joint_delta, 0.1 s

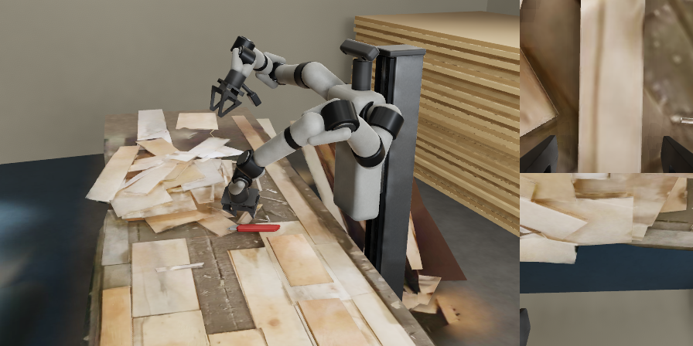R joints -38 73 3 -142 -11 -44 -91, 403 -156 310, 55 2 -84, 1 100 3, 89. L joints 49 161 67 -114 65 -8 -53, 375 17 24, -30 -41 -86, -81 58 1, 55. Camera 919 1637 781, -32 -88 -34, -94 34 0

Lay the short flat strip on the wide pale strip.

L505505498502495503504501
